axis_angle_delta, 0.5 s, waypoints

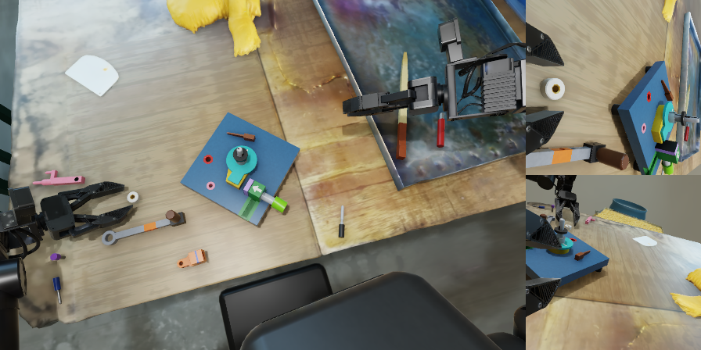R 442 -225 171, 31 82 -48, 18 -55 -82, 35. L 415 323 26, 23 -83 -51, -97 -26 0, 53. Camera 170 38 709, 31 -8 -95, -25 -97 0

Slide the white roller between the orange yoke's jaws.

right position: 0.0 0.0 0.0; rotation: -0.91 0.42 0.03 0.1; gripper: 3.5
left position: 0.1 -1.0 -0.6; rotation: 0.33 0.47 0.82 0.1; gripper: 5.3
